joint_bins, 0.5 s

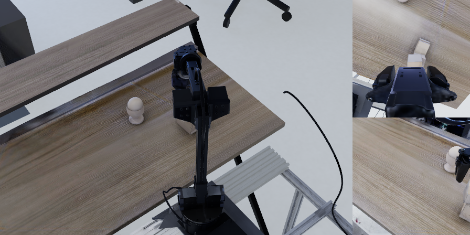R joints -32 1 19 2 71 -57, 245 -152 126, -1 0 -100, 40 -92 -1, 56. Camera -451 414 1032, 54 -41 -73, -61 -79 0

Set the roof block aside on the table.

127 139 137 126 110 128 255
